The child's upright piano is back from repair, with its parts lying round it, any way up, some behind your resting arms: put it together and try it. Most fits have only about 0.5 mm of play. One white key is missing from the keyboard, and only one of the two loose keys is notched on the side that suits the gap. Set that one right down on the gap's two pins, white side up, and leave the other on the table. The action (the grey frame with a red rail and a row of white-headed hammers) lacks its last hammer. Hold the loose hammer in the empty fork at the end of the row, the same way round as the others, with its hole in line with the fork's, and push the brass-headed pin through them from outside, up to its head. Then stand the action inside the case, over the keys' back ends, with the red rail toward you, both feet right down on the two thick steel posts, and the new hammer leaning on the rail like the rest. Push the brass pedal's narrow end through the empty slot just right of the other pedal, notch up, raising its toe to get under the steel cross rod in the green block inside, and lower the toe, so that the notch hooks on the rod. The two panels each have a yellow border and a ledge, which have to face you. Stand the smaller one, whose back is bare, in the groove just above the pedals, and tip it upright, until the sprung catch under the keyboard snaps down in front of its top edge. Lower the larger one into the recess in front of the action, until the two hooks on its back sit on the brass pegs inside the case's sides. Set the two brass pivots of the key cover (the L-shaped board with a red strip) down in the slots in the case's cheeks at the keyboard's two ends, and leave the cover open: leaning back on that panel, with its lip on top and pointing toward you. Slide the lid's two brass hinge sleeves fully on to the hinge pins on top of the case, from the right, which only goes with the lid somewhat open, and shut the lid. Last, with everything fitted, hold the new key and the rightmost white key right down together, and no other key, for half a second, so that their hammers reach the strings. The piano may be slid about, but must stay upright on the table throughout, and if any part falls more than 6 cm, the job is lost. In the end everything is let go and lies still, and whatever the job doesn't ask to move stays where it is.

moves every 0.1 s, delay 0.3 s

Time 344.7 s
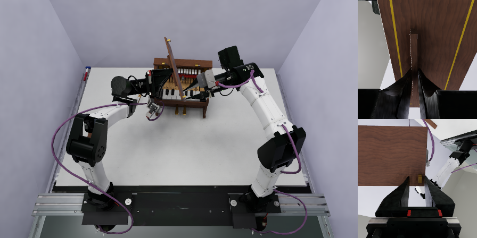C559 R510657367406526481530547417027 L502650391598483504513585552007

R502500501 L499498502
R504500503 L499498502
R507501503 L499499502
R508504503 L499499502
R512506505 L499499502
R516506506497500499500 L499499501
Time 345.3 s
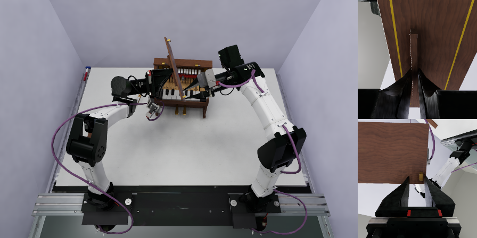C559 R510655367406526481530548418027 L502649390598482504513585552007

R519504506497500500500
R520504504496500500500
R518505501495500500500
R515506499494501500500
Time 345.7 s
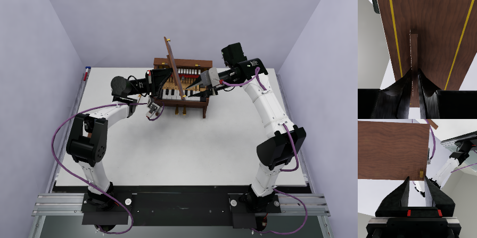C559 R513654368406527482530549418027 L501649391598482505513584552007

R512509497493504500500
R510509497492506501500
R512508497492510501500 L500500499
R514501498494513502500 L501499499500499499494
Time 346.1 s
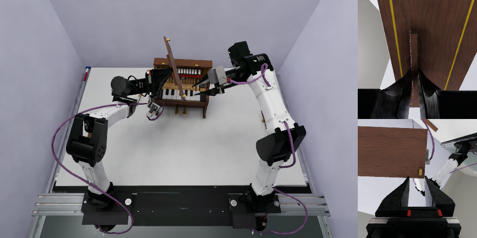C559 R518654369406528483529549418027 L501649391598482505513584552007

R517498500494517502500 L503498498500498498494
R520500503494521501500 L505496497499496497494
R522504507492524500500 L510495494497494495494
R524508510491527500500 L513492491495492494494
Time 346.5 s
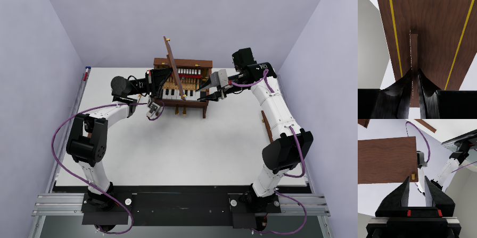C559 R522657367404527488522542412027 L501649391598481506513584552007

R525509512490529500500 L515488488493488492494
R526511513489530499500 L514483487493485491494
R527510513489530499500 L511486486492481491494
R528511513489531499500 L508491488490478491494
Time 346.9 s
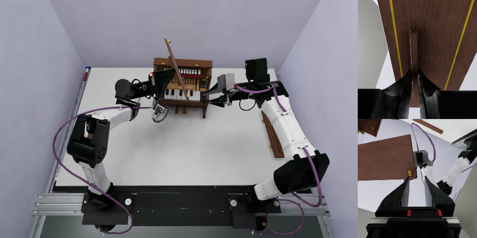C559 R528658364403525505505536407027 L504651391597478512514586549007

R530514512488531499500 L503501489489475494494
R530515511488532500500 L499506489488474495494
R531515511488532500500 L493511488489473498494
R532516511488532500500 L488513487490473499494
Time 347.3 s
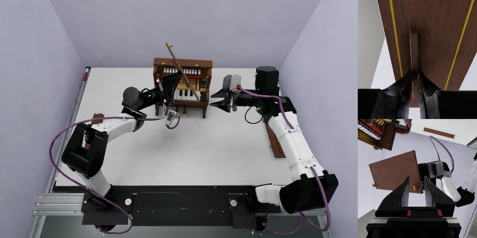C559 R534659364407527525482527405027 L510648386592472529513589544007

R533516511489532499500 L487514489490473500494
R534517511489533499500 L488513492491473500494
R533518509489533499500 L491509499491474498494
R533519507488533500500 L494507503491474496494
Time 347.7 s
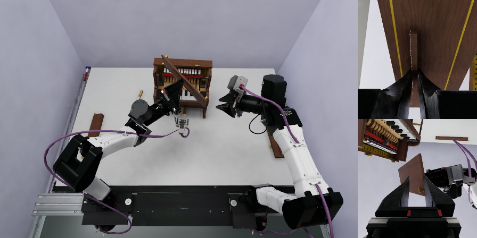C559 R541661363416531544459518410027 L511654381582476553504594535007

R534520506487532500500 L495504507491474495494
R535522506486533500500 L498502509491475493494
R536523505486533499500 L502500512491475493494
R536524504486533499500 L503500512491476491494
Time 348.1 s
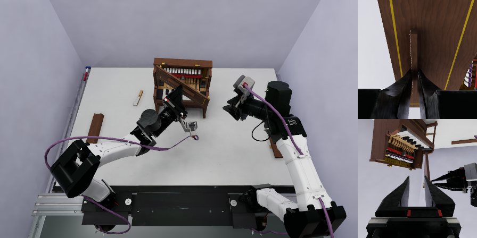C559 R548663363430536562438512422027 L510659380566483574496597525007

R537523503487533499500 L503500510490477490494
R536522502487533499500 L504501509490477490494
R535522502487533499500 L504502510491480490494
R535521501488532499500 L504503512492483491494
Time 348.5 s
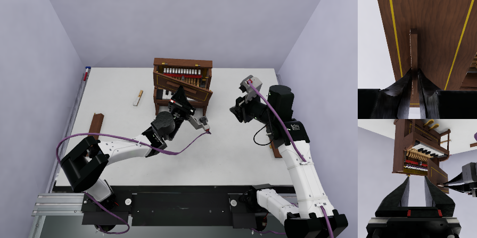C559 R556666363448543573420505440027 L510662383544489589492598516007

R532517501490529499500 L502505518495489493494
R529513502492526499500 L501506522496494494494
R521508503495519499500 L502503517498498495494
R516504504498514499500 L503501519499501495494
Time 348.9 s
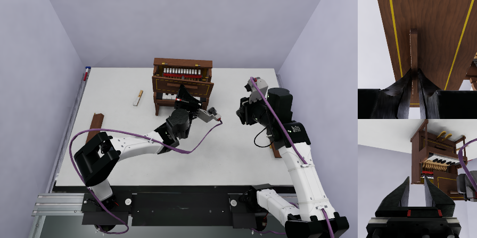C559 R564671363467553578408500461027 L511663386523495597495600507007

R511501506500511499500 L504498520501502495494
R509499507501509499500 L506497521501504494494
R508498507501508499500 L507497517501504494494
R507498507501507499500 L509495514502506494494
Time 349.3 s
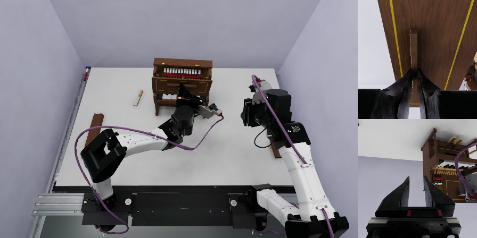C559 R568674361478558578403498475027 L510667390516498599494600503007

R507498507501506499500 L511493512502506494494
R506497507502505499500 L511493513502507494494
R505497507502504499500 L511493514502506494494
R503497506502503499500 L510493513502506494494
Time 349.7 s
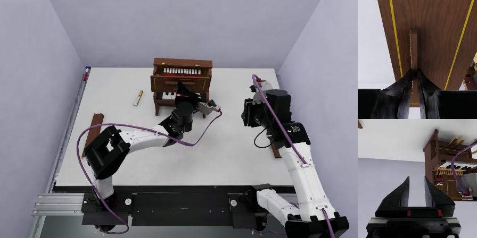C559 R569674361481559578403498478027 L509669394514499599494600502007

R502496505 L510492512502506494494
R500496504 L511492510502507494494
R500496503 L511491508502507494494
R499497502 L511491507502507494494
